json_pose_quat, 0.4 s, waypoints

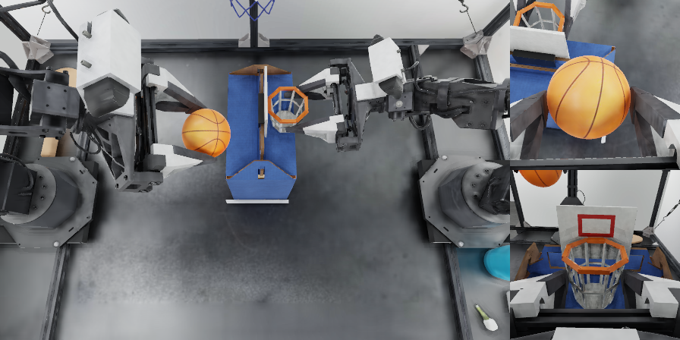R 118 -60 222, -3 98 -20, 100 3 3, 56. L 30 69 328, 12 -76 -64, -99 -16 0, 63. Camera -127 0 688, 29 1 -96, 0 -100 -1
{"right": {"position": [0.118, -0.060, 0.222], "rotation": [0.448, -0.533, -0.561, -0.448], "gripper": 0.056}, "left": {"position": [0.030, 0.069, 0.328], "rotation": [0.277, 0.688, -0.587, 0.325], "gripper": 0.063}}

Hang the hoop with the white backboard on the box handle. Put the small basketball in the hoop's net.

{"right": {"rotation": [0.450, -0.533, -0.559, -0.448], "gripper": 0.046}, "left": {"rotation": [0.276, 0.687, -0.587, 0.325], "gripper": 0.048}}
